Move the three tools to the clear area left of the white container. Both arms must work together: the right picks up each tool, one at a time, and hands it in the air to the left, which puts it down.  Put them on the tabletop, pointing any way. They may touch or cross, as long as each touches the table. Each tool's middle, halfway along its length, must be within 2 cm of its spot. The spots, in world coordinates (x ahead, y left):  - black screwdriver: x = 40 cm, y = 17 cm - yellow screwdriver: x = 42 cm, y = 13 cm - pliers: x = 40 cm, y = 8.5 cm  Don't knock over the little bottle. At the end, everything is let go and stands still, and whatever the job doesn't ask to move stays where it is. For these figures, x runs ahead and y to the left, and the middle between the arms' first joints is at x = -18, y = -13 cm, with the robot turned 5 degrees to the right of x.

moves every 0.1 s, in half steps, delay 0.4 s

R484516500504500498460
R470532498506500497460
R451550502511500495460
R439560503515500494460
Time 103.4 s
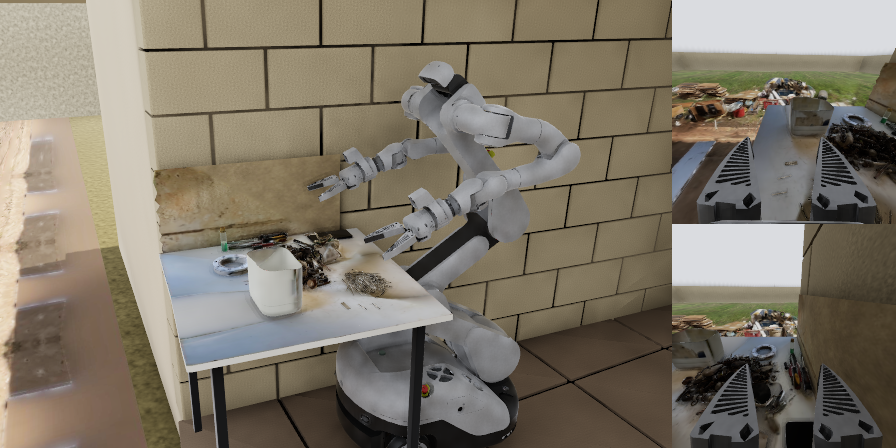C521 R479659763411533468465498594119e638614801 L526664643413538468465499594119e680609696

R435564504517500494469
R433566504517500496493
R437568507517500494500
R443568505515500494500
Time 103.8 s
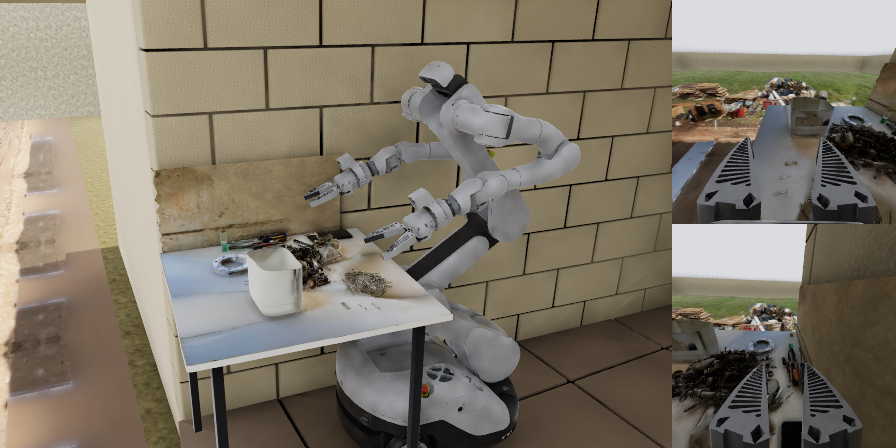C521 R473668763413539470465494594053e632625801 L526664643413538468465499594119e680609696

R453554504513500495500
R463546504511500495500
R478524501506500497500
R490506499
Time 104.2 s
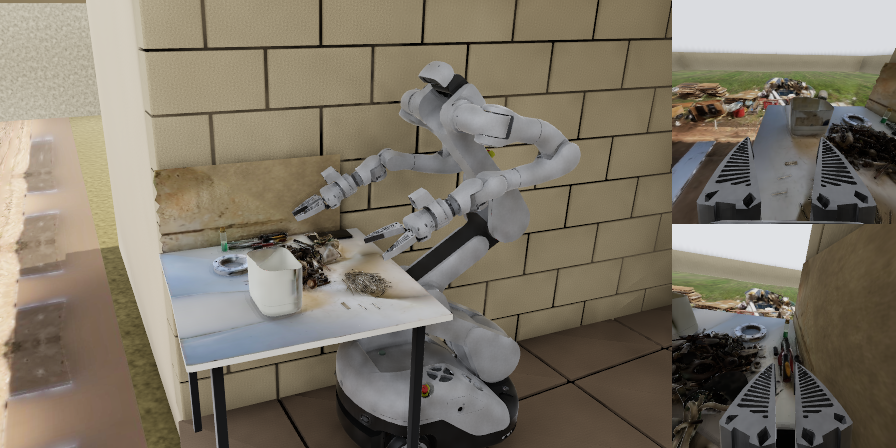C521 R463681765415546475465486593033e618640802 L526664643413538468465499594119e680609696

hold
hold
hold
hold
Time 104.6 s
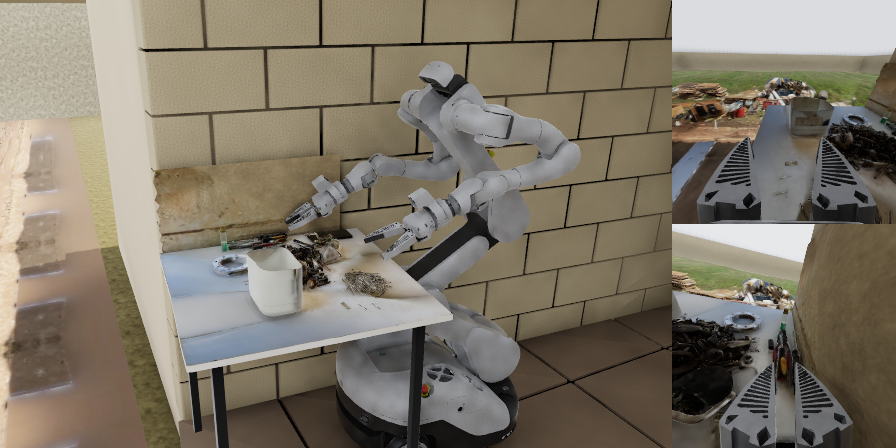C521 R455691766416550478464480591033e609647802 L526664643413538468465499594119e680609696

hold
R491512495506498497500
R483526492515498494500
R475532491517498494500
R471534492515498494500
R476532497511498495500
R480528502506500497500
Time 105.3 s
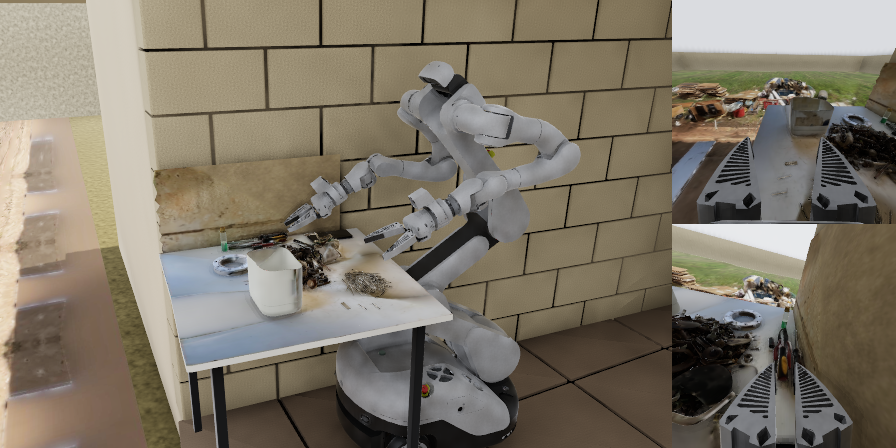C521 R455692766417552479464479591033e607648802 L526664643413538468465499594119e680609696

R488524503
R492516503
R496506500500498502466
R498500500500498502466
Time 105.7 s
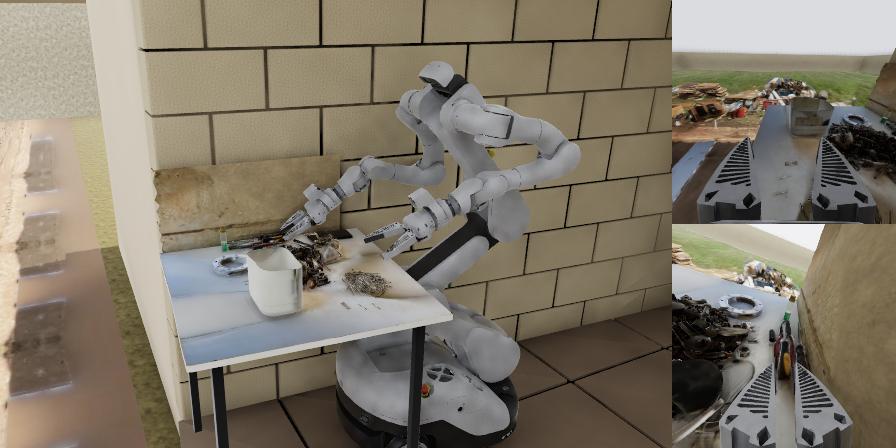C521 R450700765420558484461471587033e597653803 L526664643413538468465499594119e680609696

R500498500500500500474
R500498500500500500474
R500498500500500500474
hold
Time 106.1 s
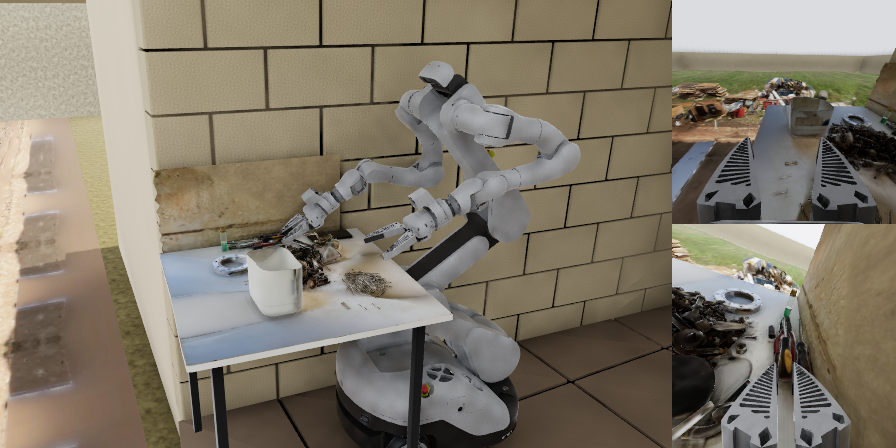C521 R449703765420559484461470587026e595654802 L526664643413538468465499594119e680609696

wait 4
R502486502497500506490 L500500500500500500460
R504470502497500510490 L500500500500500500460
R509452505494502515490 L491488495509504505460
R515438506491502521490 L483478492519506510474
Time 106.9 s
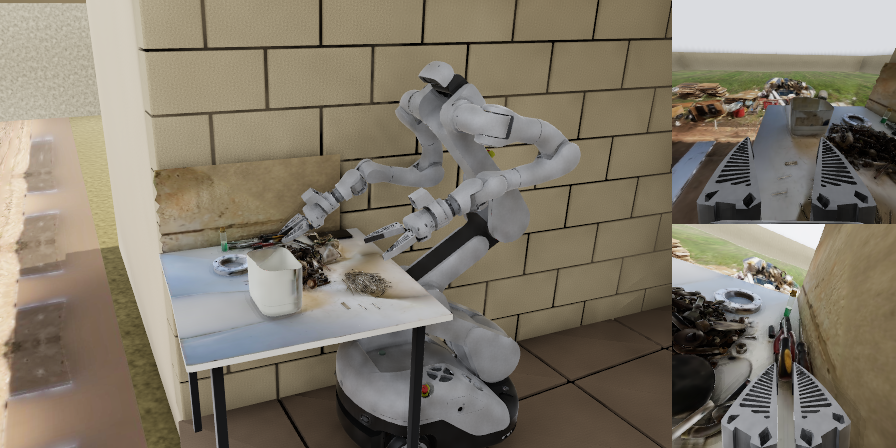C521 R449703765421559484461470587026e596653803 L526664643413538468465499594119e680609696

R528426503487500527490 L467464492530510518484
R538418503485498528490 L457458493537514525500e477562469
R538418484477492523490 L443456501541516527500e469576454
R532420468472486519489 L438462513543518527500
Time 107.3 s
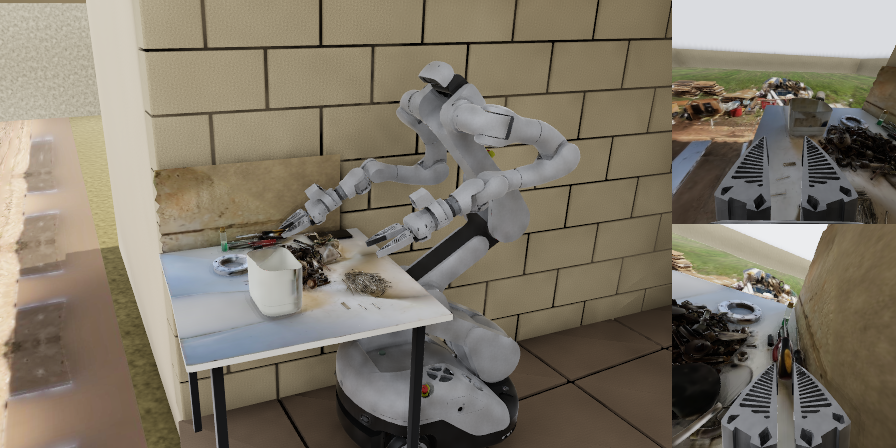C521 R450695764416551482463470588026e602650804 L525663642412538471467494594058e679610696

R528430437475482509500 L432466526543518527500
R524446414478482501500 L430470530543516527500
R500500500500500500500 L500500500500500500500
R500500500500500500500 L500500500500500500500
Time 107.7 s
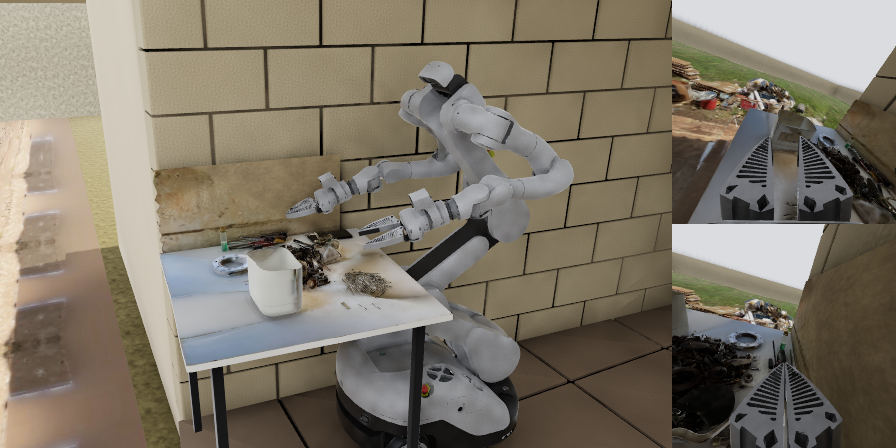C521 R455677762409531473465476590000e615641806 L517654642404528490480463591048e674621691

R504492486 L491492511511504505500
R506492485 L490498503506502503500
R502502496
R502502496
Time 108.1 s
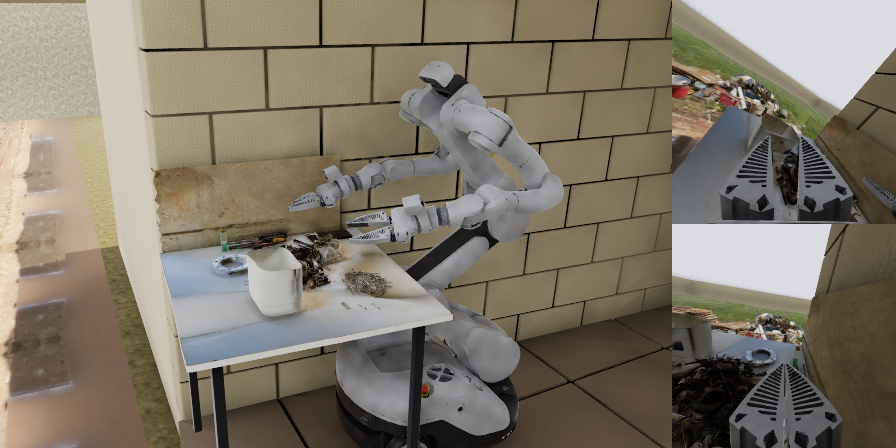C521 R458670754410526464459483590000e618639807 L510651645402518500490447584048e668631687

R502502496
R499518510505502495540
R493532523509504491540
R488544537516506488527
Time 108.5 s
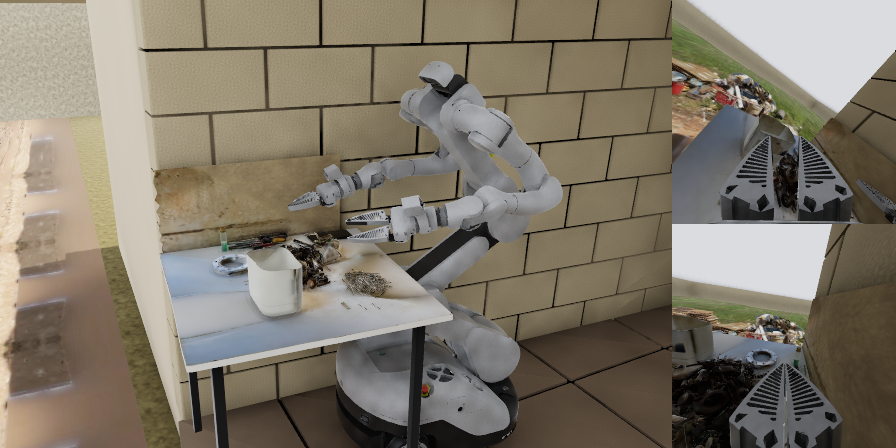C521 R458669753410525463459484589000e617639807 L509650646401516502492444582048e667632686

R484552548522506486505
R484558550522508484500
R484560546522508484500
R486552535518506488500
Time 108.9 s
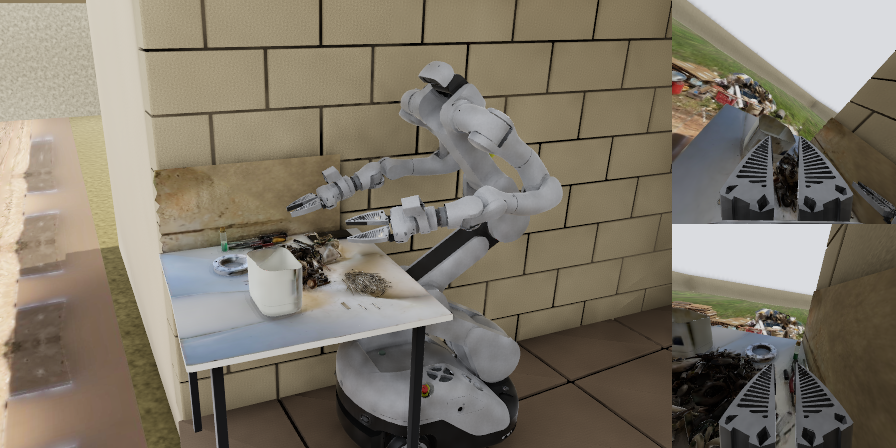C521 R459673754411530464458483589034e617639807 L509651646401517502492443582048e667632686

R489544523513504491500
R494524513508502497500
R495506505
R498500504
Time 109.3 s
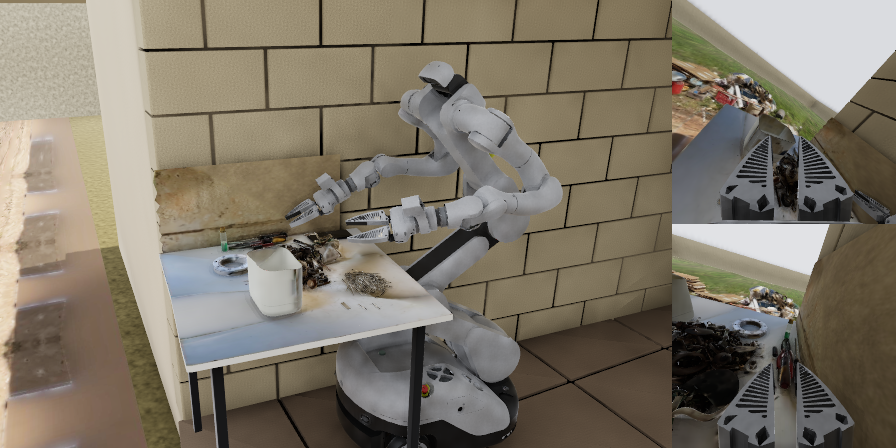C521 R456687764415546475460474588039e611644808 L509651646401517502492443582048e667632686

R498500504
hold
hold
hold
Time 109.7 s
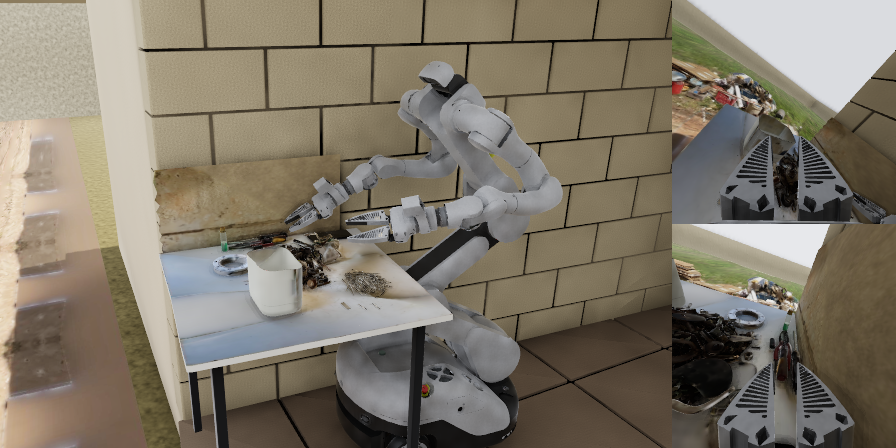C521 R455691766416549478460471587039e608645808 L509651646401517502492443582048e667632686

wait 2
R490512497503504494495
R481526492505506489495
R475532491505506489500
R472534495507506489500
R478534497505504493500
R482528502502502496500
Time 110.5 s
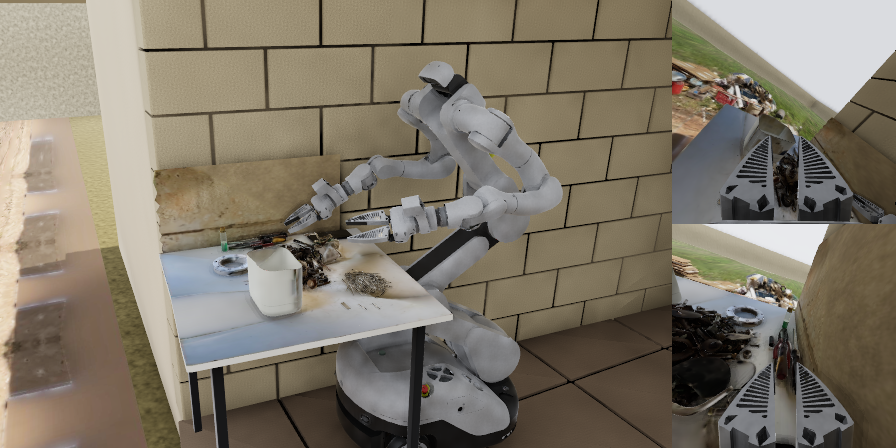C521 R454694766417552480461471587035e606647807 L509651646401517502492443582048e667632686

R490524503
R494516499
R498508498500500500466
R500502498500500500466
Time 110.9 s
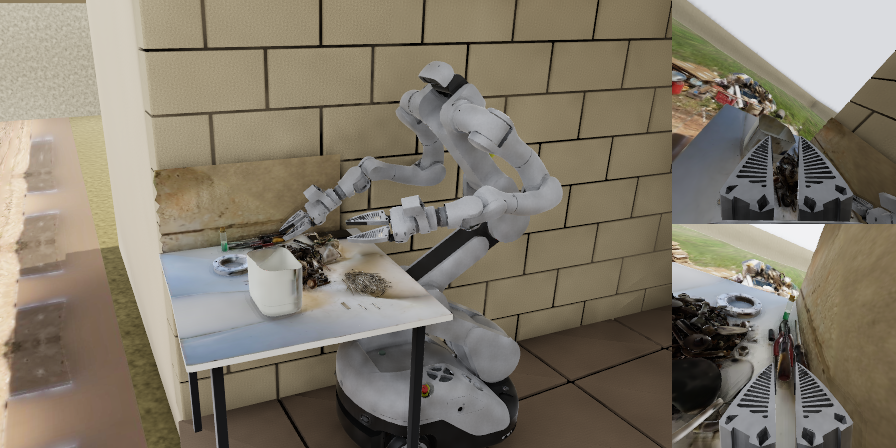C521 R450701765420558485462470587034e597653803 L509651646401517502492443582048e667632686

R500500498500500500477
R500500500500500500477
R500500500498500500477
hold
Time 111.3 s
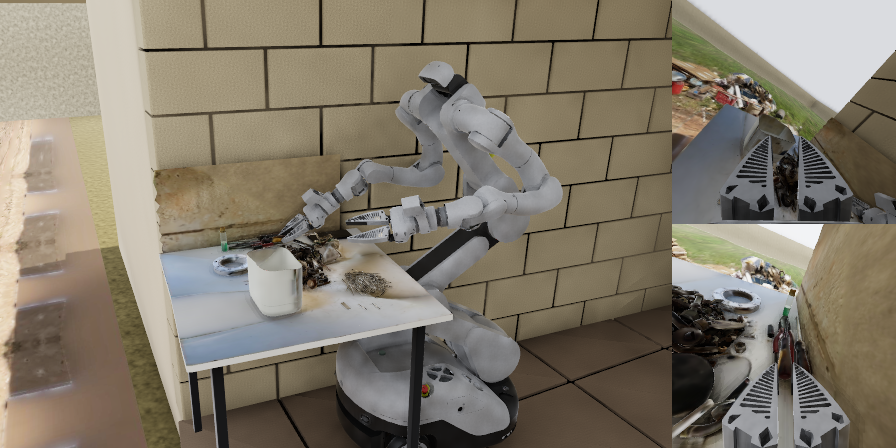C521 R449703765420558486462470587024e596653803 L509651646401517502492443582048e667632686

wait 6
R502486500500500504490
R504470500497500508490
R510450503494500515490
R515436506491500521490
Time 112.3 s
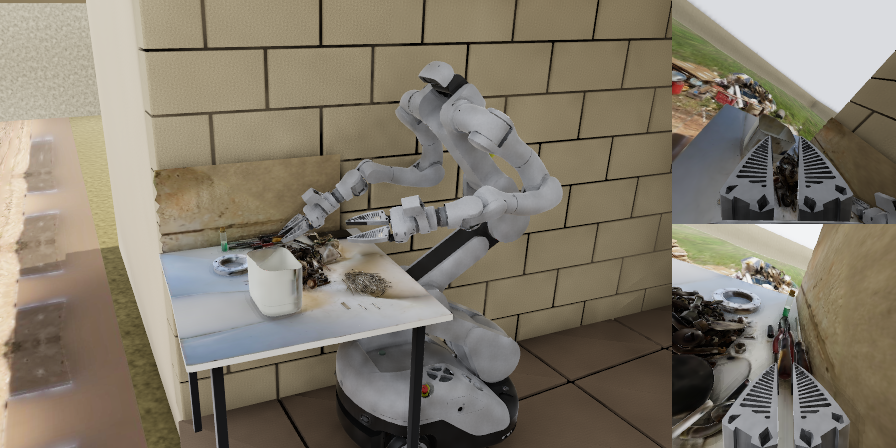C521 R449703765420558485462470588024e596653803 L509651646401517502492443582048e667632686

R528424501487500527490
R538416499484500530490
R538416482479492526490 L495492489509504505500
R532416468474486519490 L490486479517506508500
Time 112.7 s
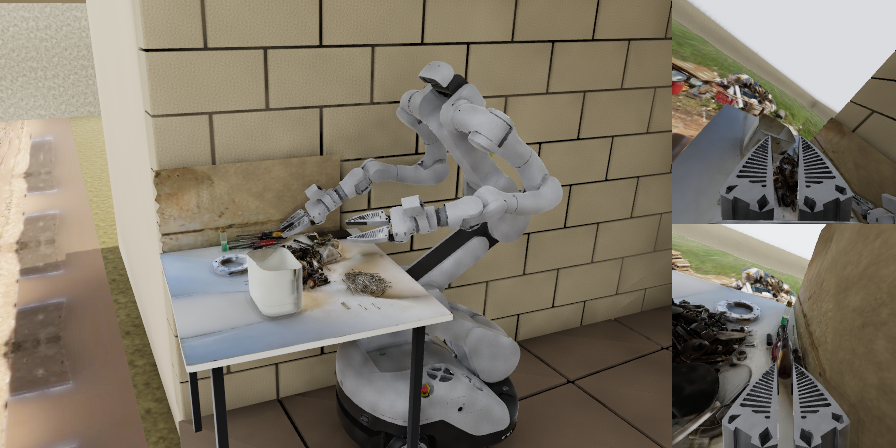C521 R450698765417553484463470588024e600651804 L509651646401517502492443582048e667632686

R526428435475482509490 L476482479526512515500
R523440410478480501490 L463476488534516518500
R521446394480480498490 L447480508538516521500
R522452386482480496490 L434482530540516521500
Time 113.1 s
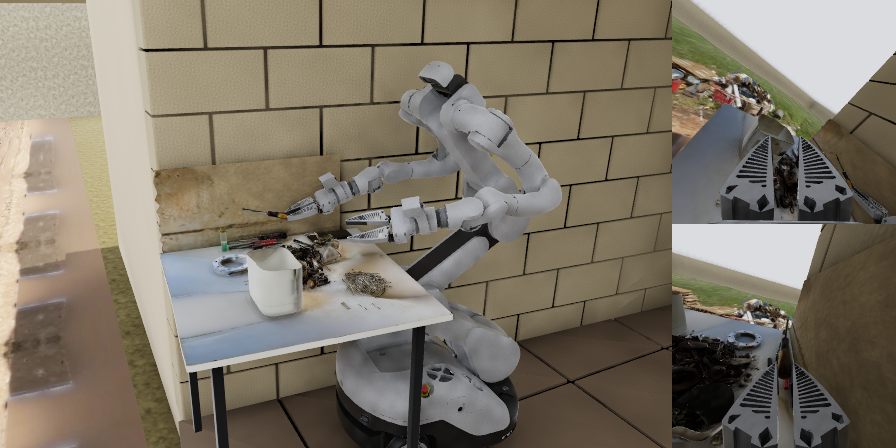C521 R456678762409531474466476591024e616641807 L508650644401515504494440580048e665634684

R520456382483480494490 L432488550538516521500
R518458381485480494490 L430490560534514518500
R518456381485482494490 L430496566530512516500
R518456379485482494490 L429494572528510517500
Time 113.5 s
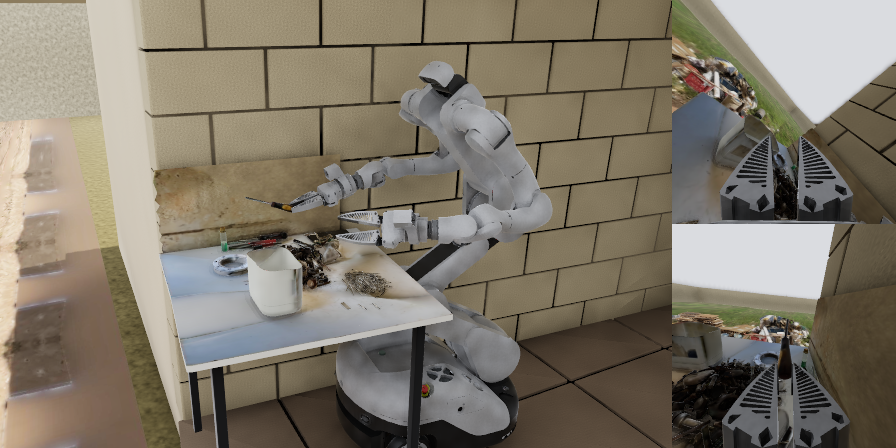C521 R460668748412525460456488589024e617639807 L502647644401503515508425566048e657642676

R518458381485482494490 L433500569524508515500
R516458381485482494490 L440502563523506513500
R515460391487484494490 L452502549519504508500
R512464403488486497490 L462500536513502508500
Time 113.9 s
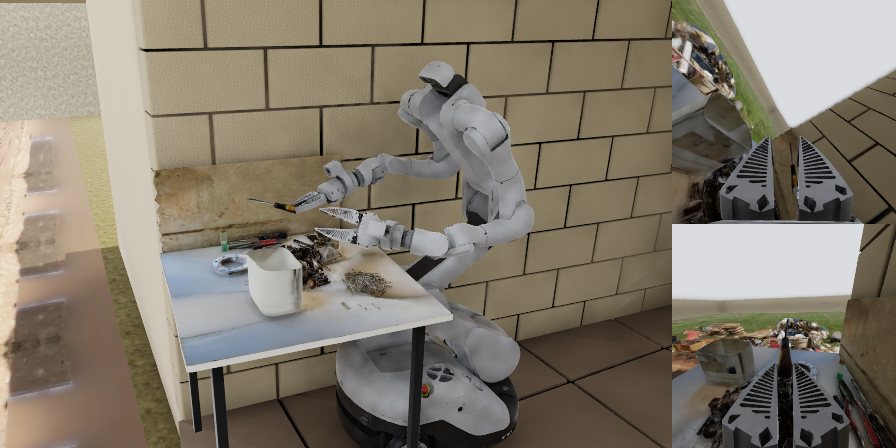C521 R465660721421524444443503582024e610645803 L486646660405484526526412541048e643652675

R509474425490488497490 L480498516507500505500
R507480440492490497490 L494498499
R506488464496496498490 L499500494e505498491
R504494486 L499500494e505498491
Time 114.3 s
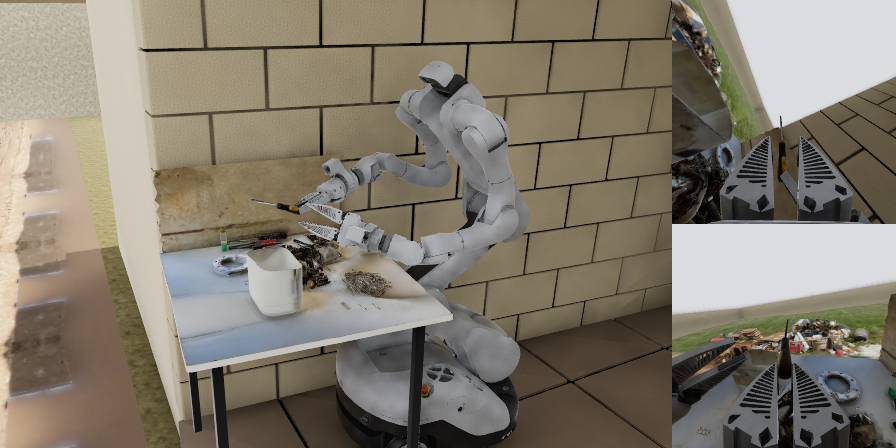C521 R469653698429521432434513574024e602652796 L475647674408473528534410526048e633656678

L501500492
L501500494
hold
hold
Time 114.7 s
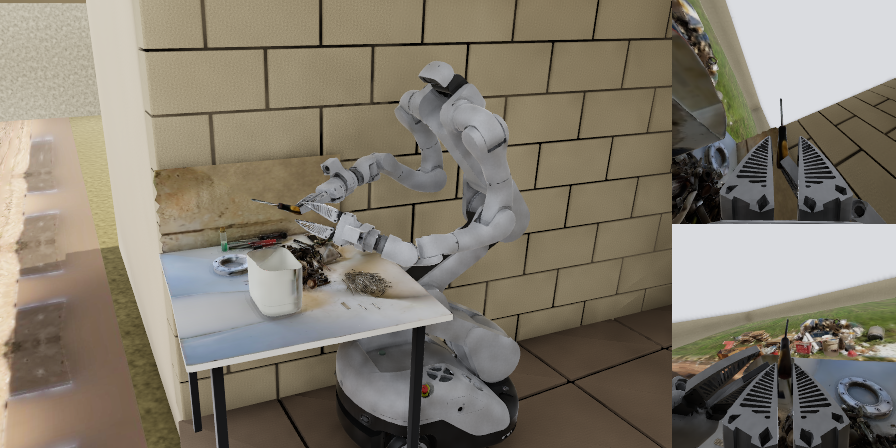C521 R471650688433520428430518569024e597655791 L473646676408471528536410524048e630657679

hold
hold
hold
hold
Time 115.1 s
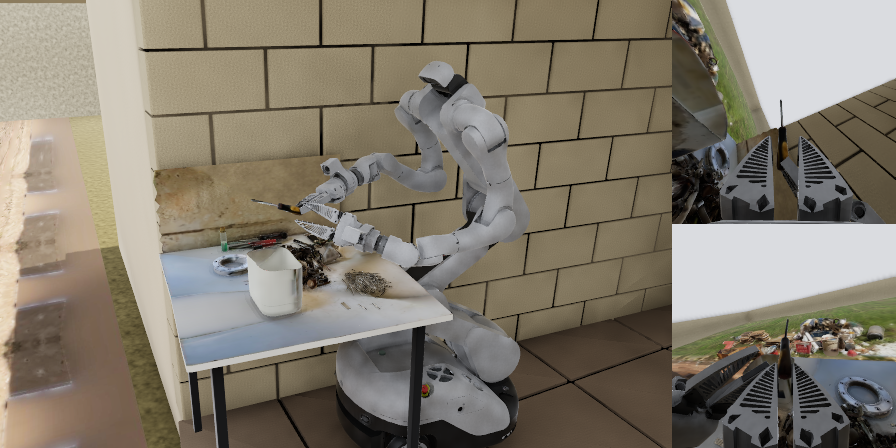C521 R471650688433520428430518570024e597655790 L473646675408471527536410524048e631657678

L479496506500498496500
L461492509503496494500
L446478514504498497500
L440476513504498497500
L448478514
L460482511e474506485
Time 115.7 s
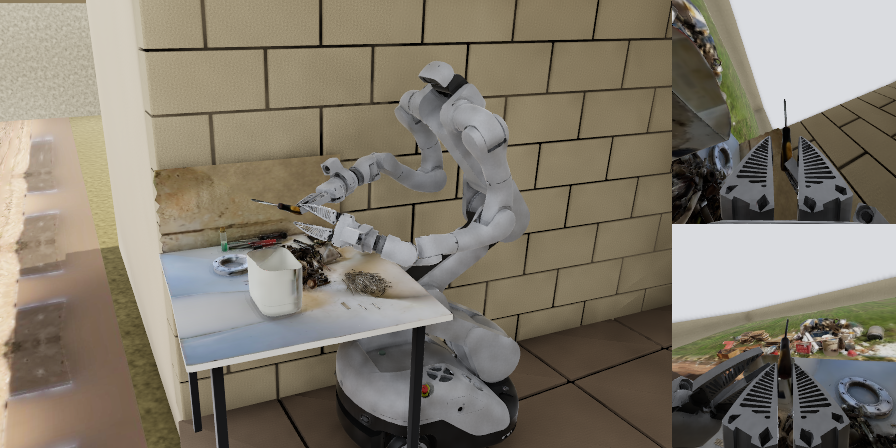C521 R471650688433520428430518570024e597655790 L471647675407473526533409524048e629657679

L479490508502500500460e488502482
L492496497500498500460
L498498498500500500473
L500498498500500500479
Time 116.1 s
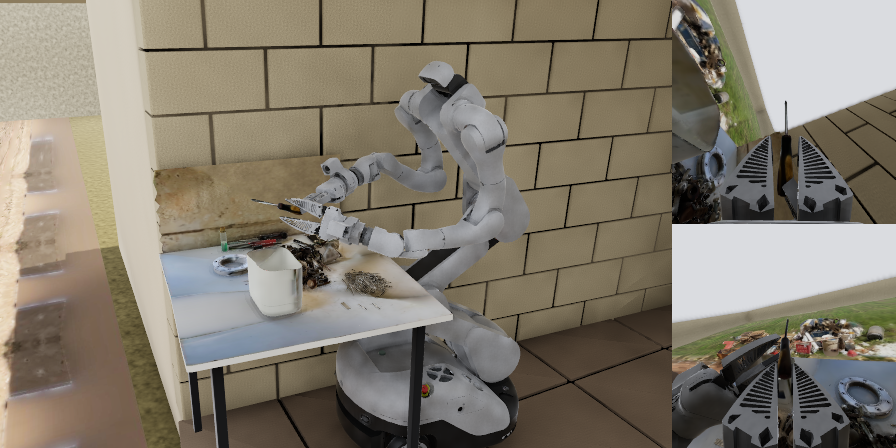C521 R471650688433520428430518570024e597655790 L460644678406475524531407522048e622659681

L500500500500500500479
L500498500498500500479
hold
hold
